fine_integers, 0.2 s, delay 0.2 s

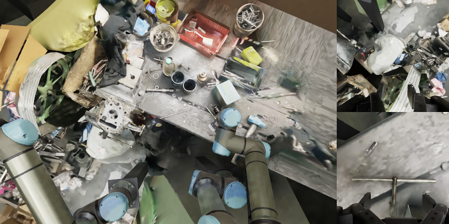R 362 -286 65, 7 -10 -99, 85 53 1, 87. L 377 567 387, 0 0 -100, -25 97 0, 44. Camera 308 -1 1229, 9 -1 -100, -10 -100 0
36225,-28603,6522,14706,26508,-809,8744,37712,56711,38700,3890,-31170,-56,4369

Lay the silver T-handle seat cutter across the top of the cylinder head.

35765,-28413,5892,14988,26399,-914,8746,37719,56721,38702,3890,-31179,-63,4414
